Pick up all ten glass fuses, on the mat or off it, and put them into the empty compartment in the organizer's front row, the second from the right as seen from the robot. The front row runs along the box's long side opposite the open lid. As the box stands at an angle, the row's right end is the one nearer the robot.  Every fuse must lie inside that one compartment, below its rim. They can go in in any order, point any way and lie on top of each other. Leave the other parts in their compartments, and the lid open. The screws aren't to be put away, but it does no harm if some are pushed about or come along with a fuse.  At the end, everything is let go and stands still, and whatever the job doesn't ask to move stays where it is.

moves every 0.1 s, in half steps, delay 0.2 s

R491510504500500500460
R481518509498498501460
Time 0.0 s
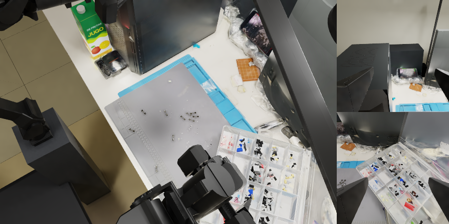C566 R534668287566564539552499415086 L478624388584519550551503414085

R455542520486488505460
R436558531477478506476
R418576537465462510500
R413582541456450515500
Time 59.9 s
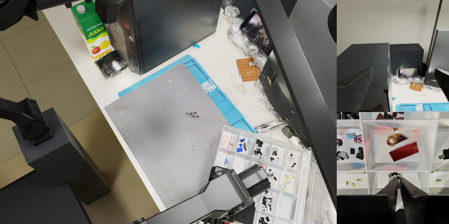C566 R527716279501600500471501404006 L479625388584519550551503414085

R499468498500500500495
R500440507
R497424512
R495438544500498497500
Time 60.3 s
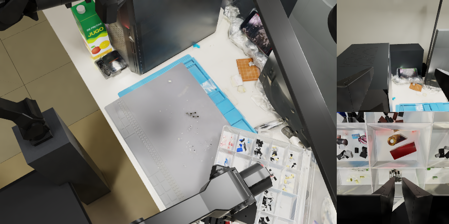C566 R527708280501600500471501404010 L479625388584519550551503414085

R492462570500496497500
R489496607503488493500
R487518625503484490500
R486538634505482489500
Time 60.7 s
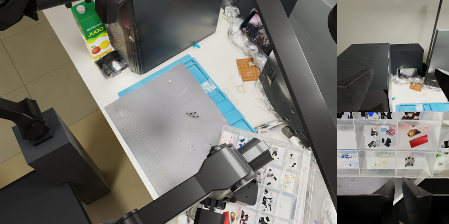C566 R525702296504600502477503403010 L479625388584519550551503414085

R488542633503484488500
R489544631503484488500
R488544633502482486500
R486548634502482489500
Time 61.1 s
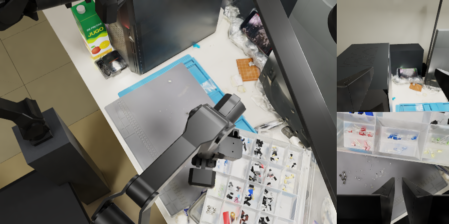C566 R523711323512599505489507401010 L479625388584519550551503414085

R488548633501484487500
R490546616503488490500
R494546598503492493500
R501542559
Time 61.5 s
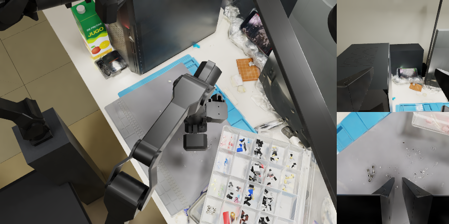C566 R520720345519598508500508400010 L479625388584519550551503414085

R502536530
R503520510
R502506503
hold
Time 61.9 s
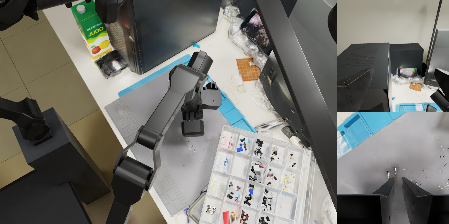C566 R521728353519598508501508400010 L479625388584519550551503414085

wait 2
R503506500
R505514504500504500500
R508526504
R508532501500504500500
R507528503
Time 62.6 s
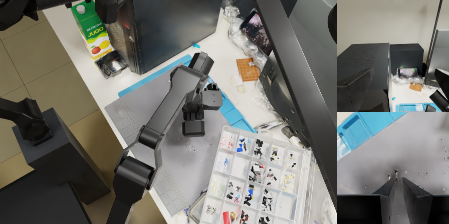C566 R522731354520598508499508400010 L479625388584519550551503414085

R502524503
R504516502
R503514500
R500508500498500501495
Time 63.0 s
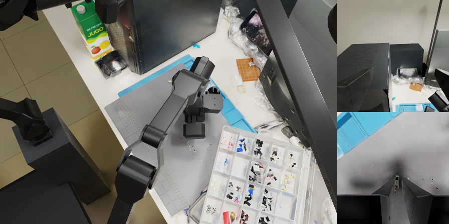C566 R523735354520598508499509400010 L479625388584519550551503414085

R500502500500500500495
R502502499500500500495
hold
hold
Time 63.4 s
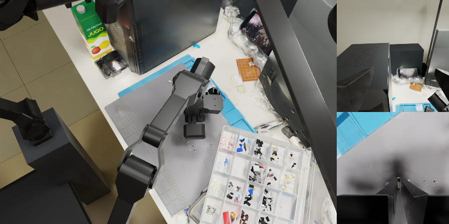C566 R523735354520598508499509400003 L479625388584519550551503414085

hold
R496484498498500501506
R492464496
R482442471
R472428448
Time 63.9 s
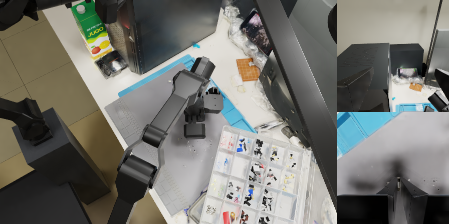C566 R522733353519598507499507400003 L479625388584519550551503414085

R471434422500506503500
R474446410499510506500
R484466427499508506500
R493480456501504504500
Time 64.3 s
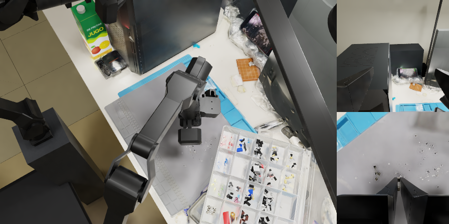C566 R517719339518598506494507400003 L479625388584519550551503414085

R498490480
R500496493
hold
hold
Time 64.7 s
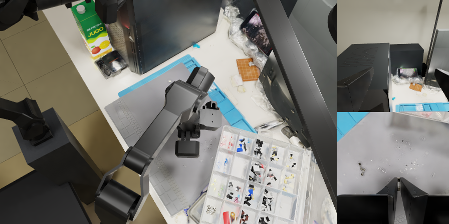C566 R517717334516598506493508401003 L479625388584519550551503414085

hold
R499492486498502501500
R500486473500504503500
R505472439499508506500
R510462411499510508500
R518454388498514511500
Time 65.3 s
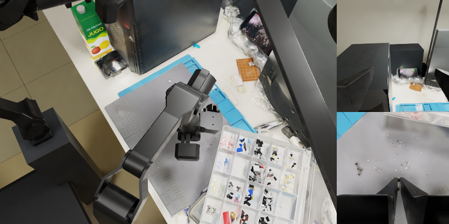C566 R517714329515599506490507401003 L479625388584519550551503414085

R525450381497516512500
R528456378497516512500
R528458376497516512500
R530478382497514510500
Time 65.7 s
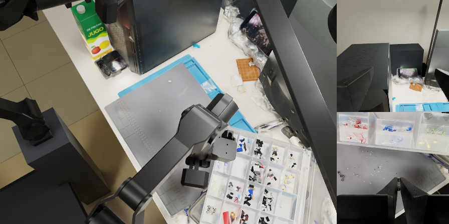C566 R521704306507600502479504402003 L479625388584519550551503414085

R532494388496512508500
R524524421496506505500
R517544448
R508556477
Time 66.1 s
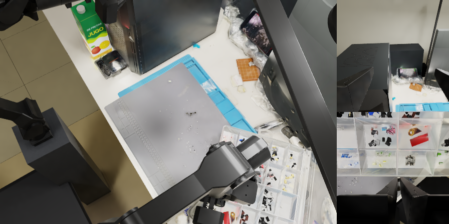C566 R527702284501600499471500404003 L479625388584519550551503414085

R504556492
R502544499
R500532500
R501516502
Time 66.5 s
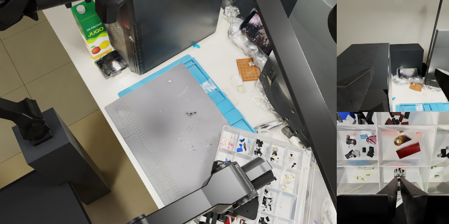C566 R528713281501600499472500404003 L479625388584519550551503414085

R501506502
hold
hold
R500500500500502500514
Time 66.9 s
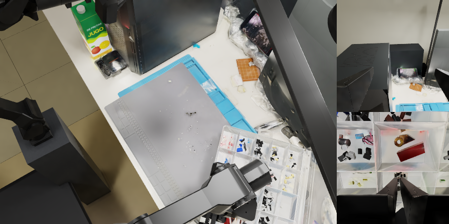C566 R528715281501600499472500404003 L479625388584519550551503414085

R500498500500502500510
R500482500500500500505
R500466500500500500495
R499442508502500499506
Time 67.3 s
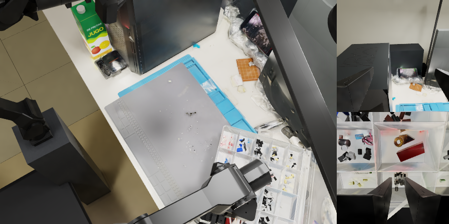C566 R529714281501600500471500404009 L479625388584519550551503414085

R496428515502500499506
R492442547502496496500
R488466575502492496500
R486502609504482492500
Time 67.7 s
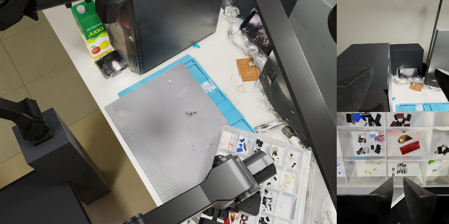C566 R527701288502600501473502404014 L479625388584519550551503414085

R484522628505476486500
R483538636504472485500
R484542635504474482500
R485544632504474482500
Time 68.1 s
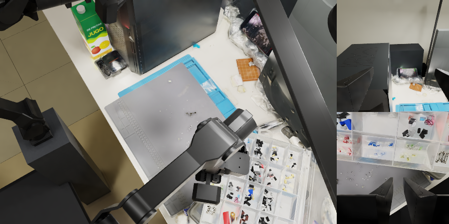C566 R524707313510599505491506401014 L479625388584519550551503414085

R485546632501474482500
R485546632501472482500
R485548632501474482500
R489544617501482487500
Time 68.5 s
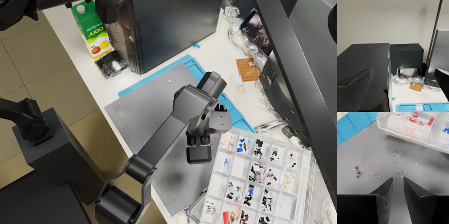C566 R521715336520598508508507401014 L479625388584519550551503414085

R493546599499488491500
R502540560499496496500
R505534531
R504520509
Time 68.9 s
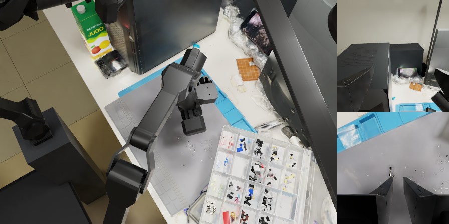C566 R519725356525596511520506402014 L479625388584519550551503414085

R502508503
hold
hold
hold
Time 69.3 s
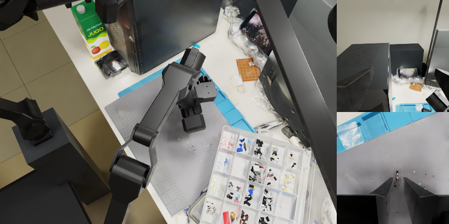C566 R519727357526596510519506402014 L479625388584519550551503414085

R503508500503502500500
R504516502503506500500
R507526503503508500500
R508528504503506500500
R507528503
R506524501
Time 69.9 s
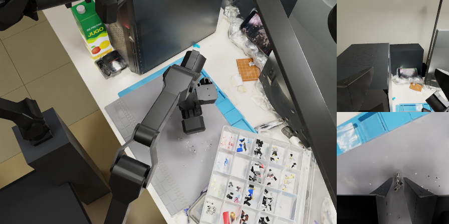C566 R520731358526596512515508401014 L479625388584519550551503414085

R504516502
R502512503
R503506500498500501495
R502504499500500500495
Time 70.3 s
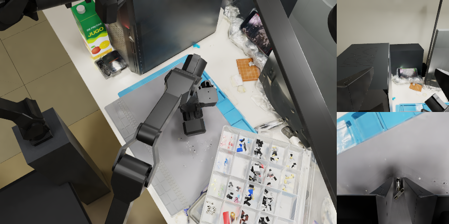C566 R521735358526596511514508401014 L479625388584519550551503414085

R500502500500500500494
R500504500500502500495
R501502502500500500495
hold
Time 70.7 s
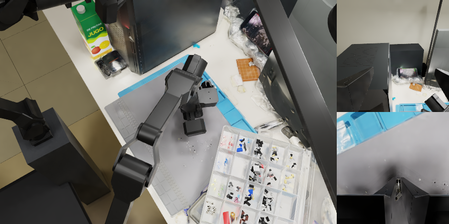C566 R522735358526596511514508401002 L479625388584519550551503414085

R495482496
R491464491
R492442459500504503506
R499428427501506504500
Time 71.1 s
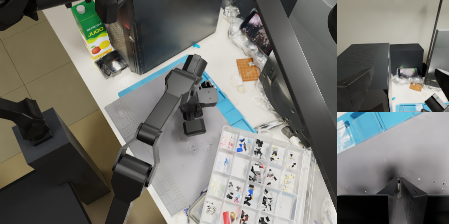C566 R521733357526596511514507401002 L479625388584519550551503414085

R504438400500512510500
R507448394499516513500
R507466418500514510500
R506478446499510506500
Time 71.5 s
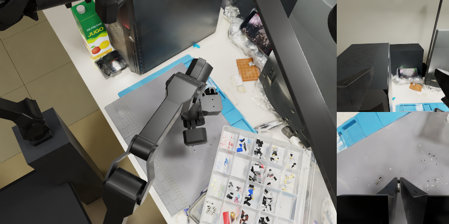C566 R522719338521597509505508400002 L479625388584519550551503414085

R502490479
R500496493
hold
hold
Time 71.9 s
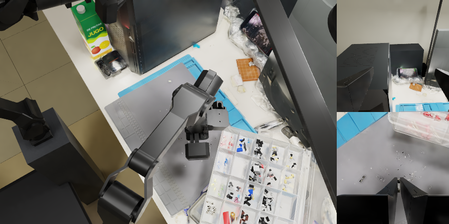C566 R522717334519598508502508400002 L479625388584519550551503414085

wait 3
R499494486500502503500
R503488470500504503500
R507476435499510508500
R510468409498516511500
R512458387498520514500
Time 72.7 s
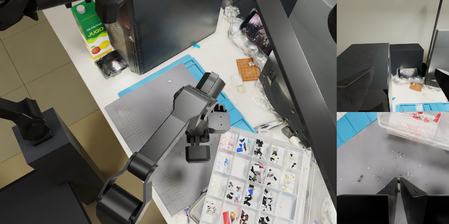C566 R523713325516598507496507400002 L479625388584519550551503414085

R511456376496522515500
R512456373496522515500
R514460369496522515500
R511476379497518512500
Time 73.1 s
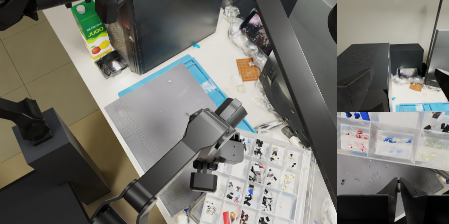C566 R526704300507600503480504402002 L479625388584519550551503414085

R510492384495516511500
R506524416495508506500
R503544443
R501558474
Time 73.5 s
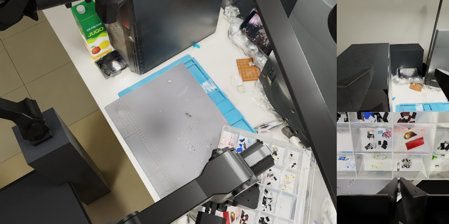C566 R527702281501600500471500404002 L479625388584519550551503414085

R503558490
R501544502
R498532501
R498516501
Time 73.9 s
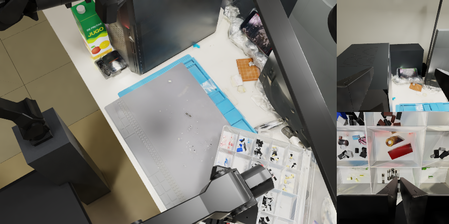C566 R528713278501600500472500404002 L479625388584519550551503414085

R500508500
hold
hold
R500500500500502500514
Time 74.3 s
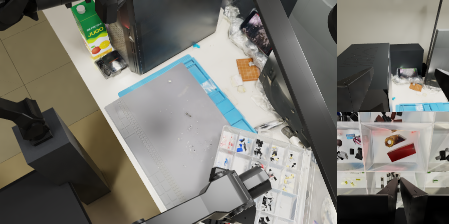C566 R527715278501600500472500404002 L479625388584519550551503414085

R500500500500502500509
R499484498501500502505
R499466498500500500495
R499442508500500500508
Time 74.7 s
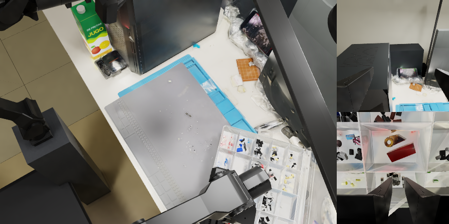C566 R528714278501600500471501404007 L479625388584519550551503414085

R496426515500502500505
R492442550502504499500
R488468578503508498500
R481502613506512498500
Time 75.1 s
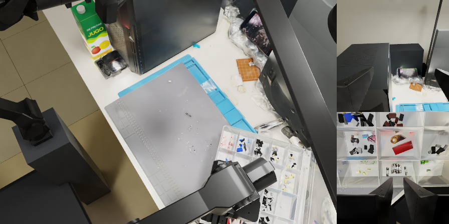C566 R527702282501600500470501404015 L479625388584519550551503414085

R481520630509518499500
R478538637509520499500
R478540637510520497500
R480542636509520499500
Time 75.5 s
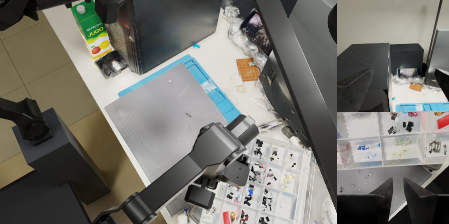C566 R523706307503600505461505408015 L479625388584519550551503414085

R480544636509520499500
R480546636509520499500
R479546634510520500500
R484544618507514500500
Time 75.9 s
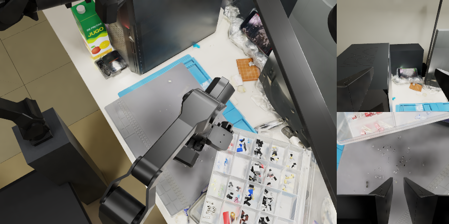C566 R518715334505599510449511415015 L479625388584519550551503414085

R485544602504510499500
R494540564
R499536533
R503520510
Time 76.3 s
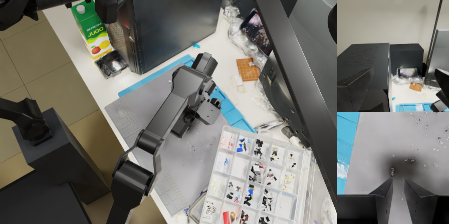C566 R515725354507599513442514420015 L479625388584519550551503414085

R501506504
hold
hold
R501506502
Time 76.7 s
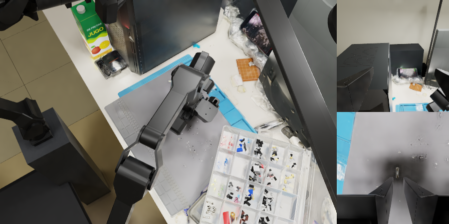C566 R516728355507599512442514420015 L479625388584519550551503414085

R502514503503502500500
R502524503
R502530503500504500500
R502526503
R502524503
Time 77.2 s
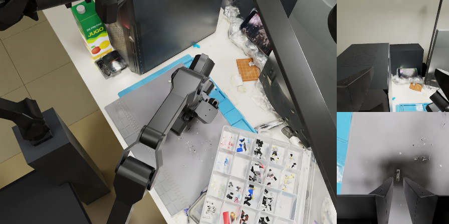C566 R516732356507599513442515420015 L479625388584519550551503414085

R501516502
R501512502
R501506502500500500495
R500502500500500500495
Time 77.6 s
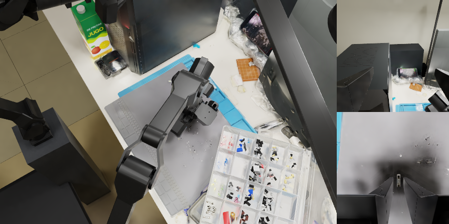C566 R516735356507599513441515421015 L479625388584519550551503414085

R500500500500500500494
R500500500500500500495
R500500500500500500495
hold
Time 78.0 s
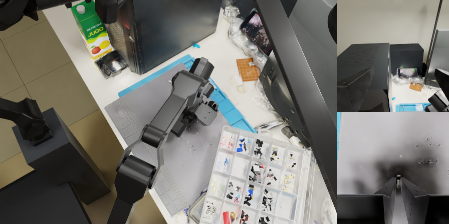C566 R516736356507599513441515421002 L479625388584519550551503414085

R499482496
R499462491
R503440460500498500506
R507428431500494500500
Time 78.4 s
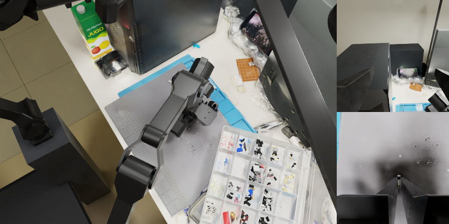C566 R516733355507599513441514421002 L479625388584519550551503414085

R512438407496490501500
R514448401493488500500
R511466423494488499500
R506480451497492500500
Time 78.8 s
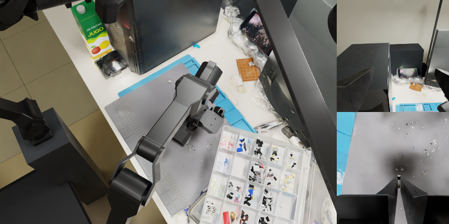C566 R518720339506599511445512417002 L479625388584519550551503414085

R501492482
R501496494
hold
hold
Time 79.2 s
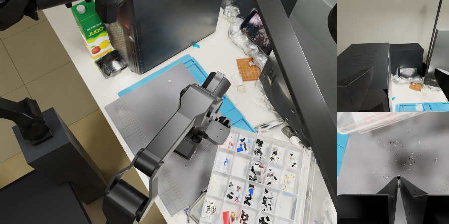C566 R519717333506599510448511415002 L479625388584519550551503414085

R502494486498498501500
R504488472498496501500
R510476439496492501500
R514466413494486499500
R518456388493482500500
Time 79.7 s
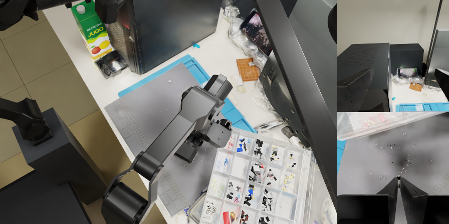C566 R520714328505599509451510414002 L479625388584519550551503414085

R518454378491482501500
R518454375491482501500
R517460374491482501500
R519476380494484502500
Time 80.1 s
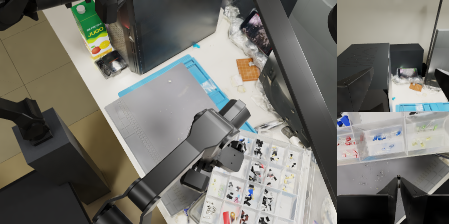C566 R524704301502600504463504407002 L479625388584519550551503414085

R518492388494488502500
R513524419496492501500
R508544447
R505556476
